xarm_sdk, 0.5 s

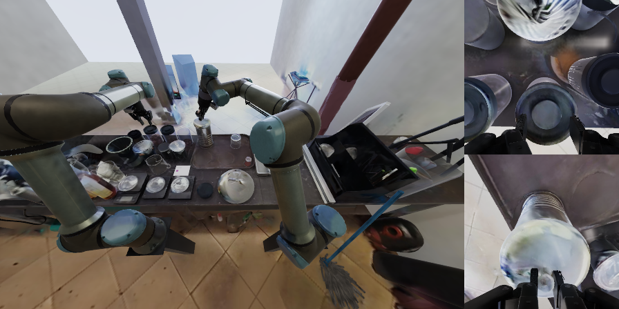R 626 174 248, 15 32 -94, -91 42 0, 19. L 654 568 185, 0 0 -100, 0 100 0, 51. Camera -115 -1 755, 64 -3 -77, -3 -100 2
right.set_servo_cartesian([626.5, 173.6, 248.1, -179.8, 20.6, -114.8])
right.set_gripper_position(183)
left.set_servo_cartesian([654.4, 568.0, 184.9, -179.8, 0.1, 179.8])
left.set_gripper_position(493)

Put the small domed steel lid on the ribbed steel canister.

right.set_servo_cartesian([626.2, 173.4, 239.0, -180.0, 20.3, -114.9])
right.set_gripper_position(0)
left.set_servo_cartesian([654.3, 568.0, 184.8, -179.8, 0.1, 179.8])
left.set_gripper_position(495)
